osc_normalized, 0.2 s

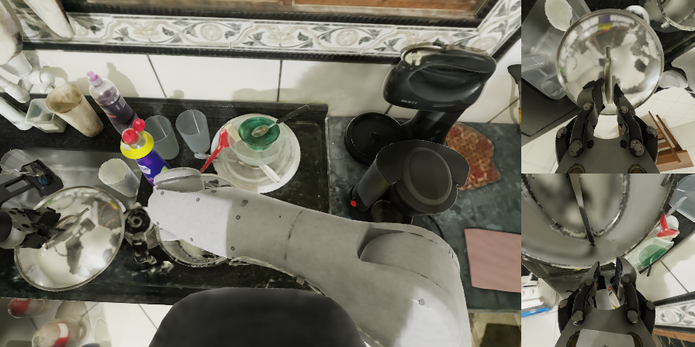R 392 86 145, 31 -12 -94, 93 26 27, 27. L 298 418 211, 21 -14 -97, -57 -82 0, 13. Camera 186 -9 804, 40 2 -92, 4 -100 0

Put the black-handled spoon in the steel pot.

[0.187, -0.007, 0.002, 0.074, -0.073, 0.009, 0.56, 0.000, 0.000, 0.000, 0.000, 0.000, 0.000, 1.00]
